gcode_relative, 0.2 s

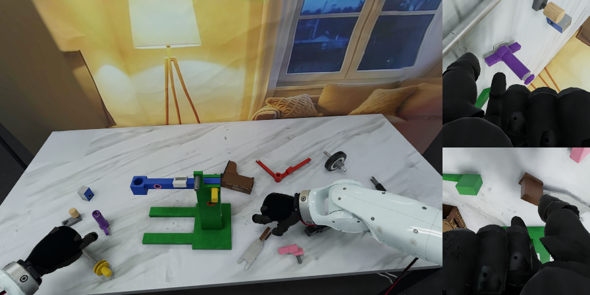R 407 -141 64, -28 28 -92, -73 -68 1, 27, tips 14 -126 203, 26 -148 199, -1 -111 118, 8 -116 107, 22 -114 97. L 374 375 64, 32 -9 -94, 88 -33 34, 24, tips -12 139 198, -3 161 190, -10 125 107, -2 127 93, 8 125 80. Camera 77 -4 704, 72 -1 -70, -4 -100 -2

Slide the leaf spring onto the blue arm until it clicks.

T1 G91 G1 X-0.1 Y-0.5 Z-0.1 A0.0 B0.0 C0.0 S28.7
T2 G91 G1 X7.6 Y-7.2 Z-2.5 A5.7 B-0.6 C-5.3 S24.2
